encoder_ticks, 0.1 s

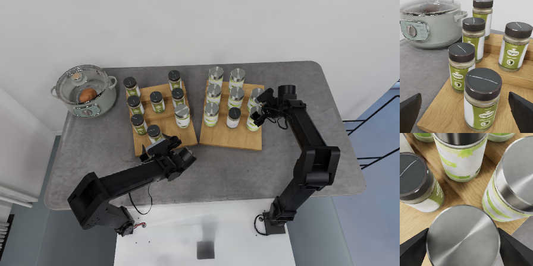R joints -5 98 77 -38 -24 -37, 426 -269 132, 46 36 -81, 62 -79 0, 65. L joints -53 86 49 -31 -73 -69, 300 177 155, 81 49 -31, 52 -86 -1, 85. Camera -97 15 976, 46 -3 -89, -6 -100 0
1996,3162,2922,1615,1772,1630,65,1445,3031,2609,1691,1222,1267,85

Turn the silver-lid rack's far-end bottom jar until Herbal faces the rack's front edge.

1996,3161,2899,1648,1752,1621,24,1437,3115,2665,1684,1191,1226,85
